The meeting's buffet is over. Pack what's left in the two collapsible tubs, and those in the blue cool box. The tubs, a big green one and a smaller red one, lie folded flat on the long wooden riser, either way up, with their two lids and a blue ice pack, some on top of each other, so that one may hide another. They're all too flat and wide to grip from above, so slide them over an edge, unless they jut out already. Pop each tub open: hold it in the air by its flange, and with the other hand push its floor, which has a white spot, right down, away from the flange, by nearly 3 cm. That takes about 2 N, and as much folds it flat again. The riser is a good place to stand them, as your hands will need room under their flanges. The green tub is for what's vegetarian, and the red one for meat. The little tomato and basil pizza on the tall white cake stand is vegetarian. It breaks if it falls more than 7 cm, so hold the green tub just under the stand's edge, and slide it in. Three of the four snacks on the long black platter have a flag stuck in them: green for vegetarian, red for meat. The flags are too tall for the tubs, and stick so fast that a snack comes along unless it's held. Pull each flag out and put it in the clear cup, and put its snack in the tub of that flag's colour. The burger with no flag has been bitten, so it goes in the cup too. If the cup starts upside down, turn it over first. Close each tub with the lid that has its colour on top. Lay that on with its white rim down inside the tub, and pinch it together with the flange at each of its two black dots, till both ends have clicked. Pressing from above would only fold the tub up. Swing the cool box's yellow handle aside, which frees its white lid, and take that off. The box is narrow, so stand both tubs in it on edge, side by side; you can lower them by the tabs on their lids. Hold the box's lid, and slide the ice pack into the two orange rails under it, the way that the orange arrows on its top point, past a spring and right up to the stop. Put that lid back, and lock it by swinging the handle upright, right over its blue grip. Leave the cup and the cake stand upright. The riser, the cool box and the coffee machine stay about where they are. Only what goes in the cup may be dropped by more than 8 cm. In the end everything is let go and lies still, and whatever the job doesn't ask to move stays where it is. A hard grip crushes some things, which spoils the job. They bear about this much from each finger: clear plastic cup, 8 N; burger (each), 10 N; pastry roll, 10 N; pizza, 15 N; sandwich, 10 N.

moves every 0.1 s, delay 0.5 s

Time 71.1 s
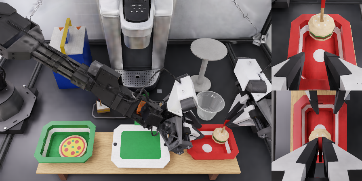C548 R553616332444583498501503600004 L538629333584554500501499400026

L503486498499501497500
L502489498
L501491500
L501493499
L501495500
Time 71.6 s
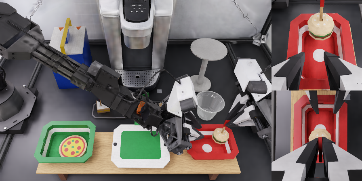C548 R553616332444583498501503600004 L538629333584554500500499400026

L500498500
L500499501
hold
hold
hold
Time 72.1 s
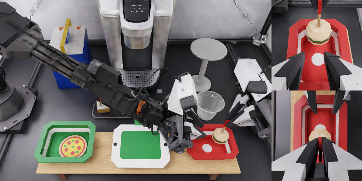C548 R553616332444583498501503600004 L539627332585552498499499400026

R500506500 L500501501500500500488
R500513500 L499501500500500500488
R500523501 L500500500501500500493
R501530502
R501525502 L499502501
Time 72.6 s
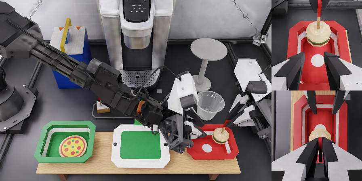C548 R553616332444583498501503600004 L539626332586552498499499400026

R501519502
R501511502
R502506502
R501504503
R501503503
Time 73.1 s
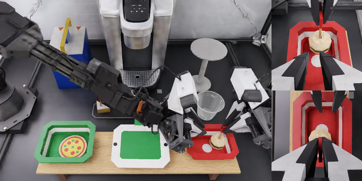C548 R552623331444583498501504600004 L539626332586552498499499400015

R502504503 L505505498
R501503503 L511509497
R501502502 L520515495499500499500
L526524494
R501498501 L524524495
R500493501 L521520498
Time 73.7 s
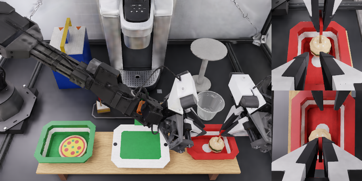C548 R552626331444583498501503600004 L539625332586551499499499400015

R500488500 L518517502
R499483499 L516515504
R498480497 L511513506
R498480497 L507510507
R497480497 L504510507
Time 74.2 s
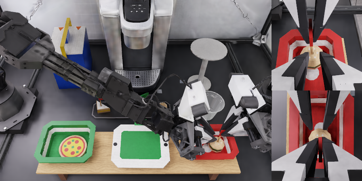C548 R553626331444583498501503600004 L546629329587550497498499400015

R497480496 L503512505
R497484496 L503511505
R497487496 L503511505
R498491497 L503508505
R498492497 L503503505
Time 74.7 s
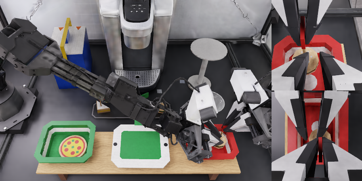C548 R553622332445584500502501600004 L550631328587549497498498400015

R498492496 L502501505
R497492496 L502500505
R497493497 L502499505
R497494497 L502499505
R498495498 L501501505
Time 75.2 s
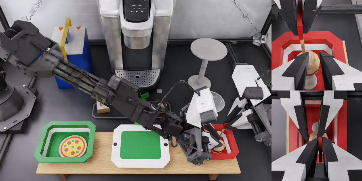C548 R553620332445584500502501600004 L550633328586551497498498400015

R498496498 L501501506
R498497498 L501502506
R498498499 L501501505
R499498499 L501501506
L501502506
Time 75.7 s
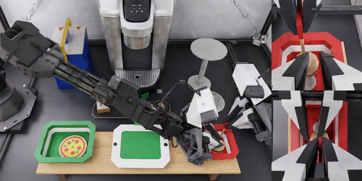C548 R553619332445584499502502600004 L551633327586550497497498400014

L501502506
L500502506
L501501506
L501502506
L501501507
R500494503 L496497507
R500488506500501500496 L491494507
R501486524500506500496 L480485506
R505494543501510498496 L470471500
R509506564502519497496 L469466486499502498500
R513517578503525495496 L472471479499503498500
R517536579503534494496 L479483477499504499500
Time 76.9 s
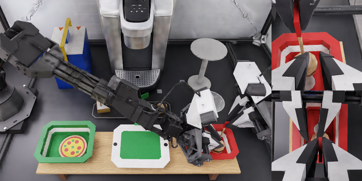C548 R553616331444583498500503600004 L550634328586551497497499400014

R520550575502541494496 L485490478499504499500
R521558565502540494496 L489492480499503499500
R522556559503537494496 L491492481499503499500
R519556543503526494496 L491492481499503499500
R517558530503517493496 L491492481499504499500
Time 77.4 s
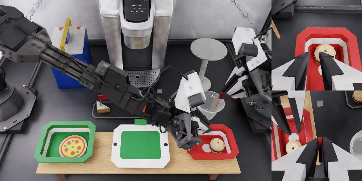C548 R553611351441580508522506597004 L543627335586551502502499400014

R514551517503508493496 L492493482499503499500
R514543511503504493496 L495496488
R513529508503502494496 L498500496
R514520508503502494496
R514515509503503494496 L501500502
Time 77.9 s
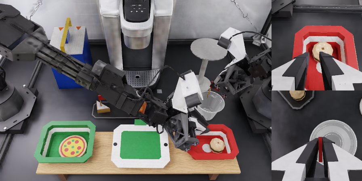C548 R557629373452581533567509573004 L542626333586550501501499400014

R514514509503503494496 L501499502
R514513508503503494496 L501499502
R515513508503502494496 L501500502
R512510507502502495496 L501501502
R508506504501501497496 L501499502
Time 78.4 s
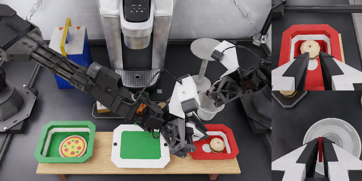C548 R556639374454582535569509571004 L540625329587550498499499400014

R504503502
R502501501
hold
hold
hold
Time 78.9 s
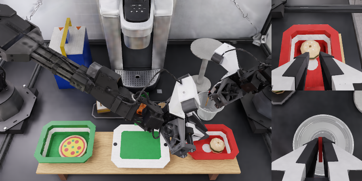C548 R559641375458583537571504570004 L540625329587550498499499400014

hold
R499500500500500500522
R500500501500500500522
R500500500500500500517
hold
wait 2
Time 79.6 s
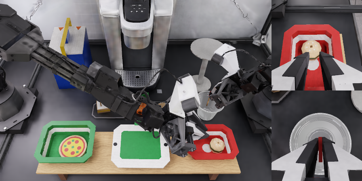C548 R560642376459583538571504570004 L540625329587550498499498400014

hold
hold
hold
R499492500
R499485500
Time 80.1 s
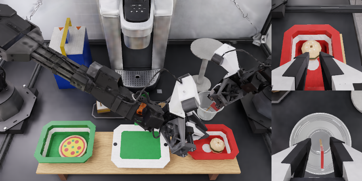C548 R560642376459583538571503570025 L540625329587550498499498400014

R486470501500498500500
R473458502500496501500
R458449504499494502500
R450444505499493502500
R445441505499492502500
R443440505499491502500
R437449504502490503500
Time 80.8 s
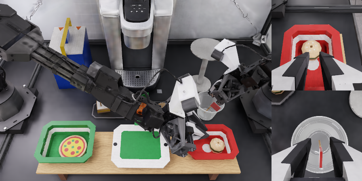C548 R558636377459583538569501573025 L540625329587550498499498400014

R430456503504489505500
R425475500509487507500
R421488498512486509500
R422507497511485509500
R425518498507484508500
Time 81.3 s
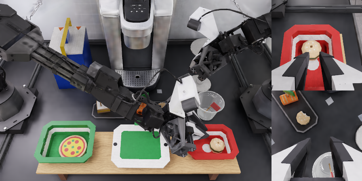C548 R537614380455583534558498582025 L540625329587550498499498400014

R432531500501484507500
R436538501496484506500
R439541501493484506500
R441542500491485506500
R447536500491487506500
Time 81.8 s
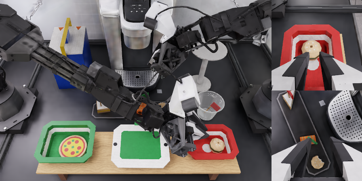C548 R506611380443575535540489591025 L540625329587550498499498400014

R452529500491489506500
R463514499492493506500
R472504498493497506500
R481492499495500506500
R487486498497500506500
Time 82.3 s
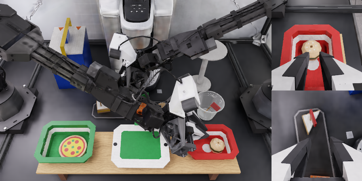C548 R483632381435574518518492598025 L540625329587550498499498400014

R490482499498501505500
R491481500498501505500
R492482500499501505500
R493482500499501505500
R494484500499501504500
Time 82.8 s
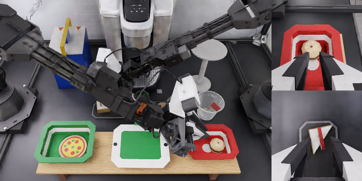C548 R471646382434575504505500600025 L540625329587550498499498400014

R495485500499500504500
R497488499
R498491500
R500494501
R500498500
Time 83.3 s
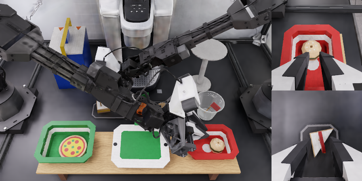C548 R469645381433574503506501600025 L540625329587550498499498400014

hold
hold
hold
R499506500
R497511500
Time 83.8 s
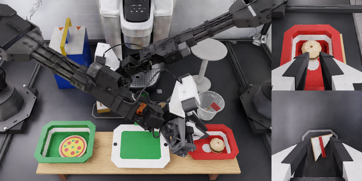C548 R468642381430572503506502600025 L540625329587550498499498400014

R497516500
R498523500500501498500
R499526499
R500526499
R500519498
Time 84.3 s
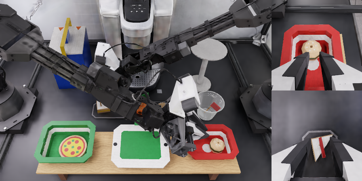C548 R468641381430571502505502600025 L540625329587550498499498400014

R501515498
R501513498
R502512498
R502512498
R502512497
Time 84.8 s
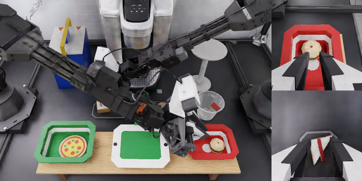C548 R467645382429571503507502600025 L540625329587550498499498400014

R501509498
R501505498
R500503498
R500501498
hold
hold
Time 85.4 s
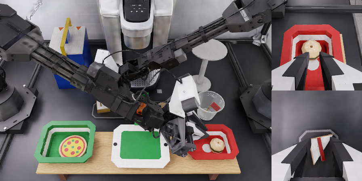C548 R467648382430571503506502600025 L540625329587550498499498400014

hold
hold
hold
hold
hold
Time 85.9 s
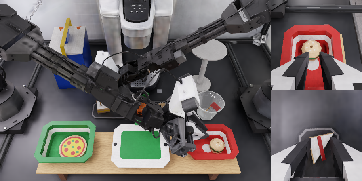C548 R467649382431572503507502600025 L540625329587550498499498400014

R500499501500500501474
R500499500500500500474
R500500500500500500487
hold
hold
hold
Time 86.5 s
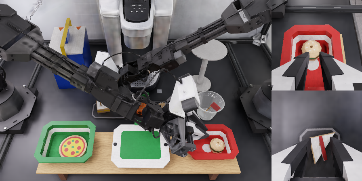C548 R467649381431572503506502600019 L540625329587550498499498400014

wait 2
R500493500
R500485500
R498468500499502501496
R496452500498503502496
R488434502495512507496
R483426502491520509496
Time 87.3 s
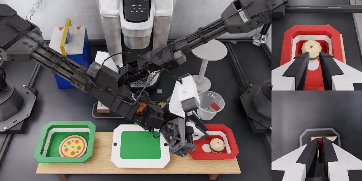C548 R467649381431572503506502600004 L540625329587550498499498400014

R493420497492522509496
R505416492494521507496
R526420485499514504496
R540426481502509502496
R553438479504504499496
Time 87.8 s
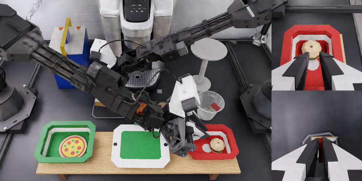C548 R466637382431572507518508598004 L540625329587550498499498400014

R561449479505502496496
R564455479505501494496
R564458479505501494496
R564459479505501494496 L496500500501504502500
R564460479506501493496 L492500501501507504500
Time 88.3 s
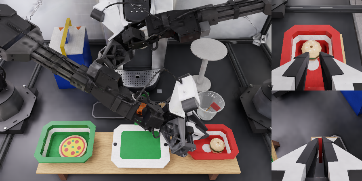C548 R471610377430569519541517590004 L540625329587550498499498400014

R564461480506501493496 L485499502501514508500
R563461480505501493496 L482501505500515510500
R540473489504500496496 L483502504498513508500
R539473488504501497496 L485502503496509507500
R546470485505501496496 L487502501497508507500
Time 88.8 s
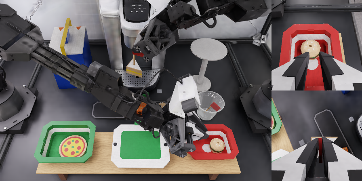C548 R500587366436573525544508590004 L540625329586551496496500400014

R558474473505499496496 L490504499497505505500
R560485466504497496496 L494505500497501503500
R547514465503495499496 L497506501
R535538465503494501496 L498505501
R518560469503492502496 L498505501
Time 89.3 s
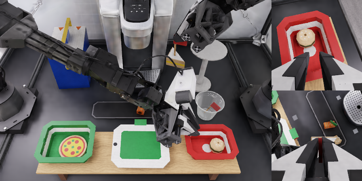C548 R523574358443577529545500590004 L534623330578560481475501403014

R507570472502491503496 L498505501
R500575475501491504496 L498504501
R498575475501491505496
R498570477502492504496
R498564480503492503496
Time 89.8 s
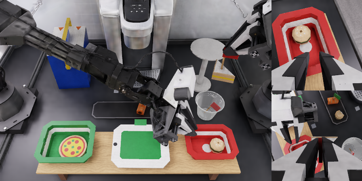C548 R545575343442577525539499592004 L533623329576561477472498404014

R498548487504494502496
R499536492504495502496
R499522498504497501496
R500513501504498500496
R500508503504499500496
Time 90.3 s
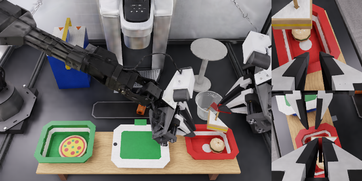C548 R545602332435574516529505596004 L532624329575562477472498404014

R500508503504500500496
R500507503504500500496
R500507503504500499496
R500506502504500499496
R500503501
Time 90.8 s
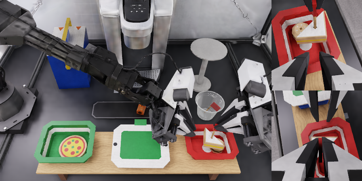C548 R545614327432572511523506597004 L532624329575562477472498404014

hold
hold
hold
hold
R499505503
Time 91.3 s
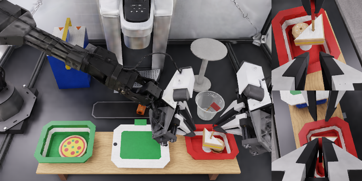C548 R545615328432572514523504597004 L532624329575562477472498404014

R497510505
R498518504
R498523504
R498520503
R498514503
